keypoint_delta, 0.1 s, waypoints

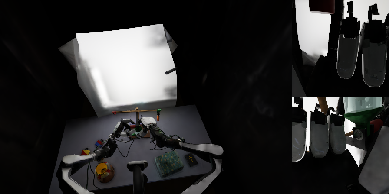R -77 970 532, -92 40 -2, 3 2 -100, 62, tips 42 111 68, 44 23 76, 27 72 3, 40 72 -13, 54 69 -27. L -107 920 531, 86 -51 0, 0 0 100, 38, tips 29 -96 68, 27 -31 71, 28 -67 7, 43 -64 -4, 59 -60 -15. Camera 1175, -2 76 65, 100 3 0

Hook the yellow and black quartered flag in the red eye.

R500500501499499506500498492t500500500i500501500 L498500500501501507501501493t500501500i500499500
